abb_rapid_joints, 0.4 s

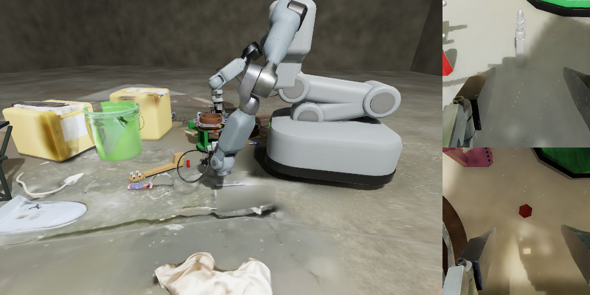R joints -9 42 -60 75 -6 7 -58, 396 -248 102, -13 22 -97, 87 50 0, 61. L joints 43 -42 55 -51 -50 -47 26, 354 216 42, 46 -77 -43, -86 -51 0, 59. Camera 43 1275 603, 20 -89 -40, -98 -22 0
T_ROB_R: MoveAbsJ [-9.4,41.9,-59.7,74.8,-5.6,6.8,-58.1], vmax, fine, tool0;
T_ROB_R: g_MoveTo 61.0;
T_ROB_L: MoveAbsJ [43.2,-42.1,55.1,-50.6,-50.5,-46.5,25.7], vmax, fine, tool0;
T_ROB_L: g_MoveTo 59.2;

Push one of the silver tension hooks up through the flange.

T_ROB_R: g_MoveTo 59.9;
T_ROB_L: MoveAbsJ [43.4,-42.0,54.4,-50.3,-50.5,-46.3,25.7], vmax, fine, tool0;
T_ROB_L: g_MoveTo 60.4;
